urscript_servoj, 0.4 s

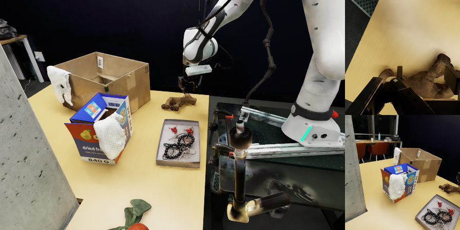R joints -15 30 -11 -121 9 151 25, 519 -259 150, 0 -1 -100, 84 54 0, 62. Camera 404 752 683, 17 -80 -57, -98 -21 0
servoj([-0.2701, 0.5175, -0.1854, -2.1078, 0.1521, 2.6315, 0.4410])
rq_move(76)

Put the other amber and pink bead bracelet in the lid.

servoj([-0.3433, 0.6439, -0.2021, -1.9098, 0.1947, 2.5405, 0.4689])
rq_move(77)
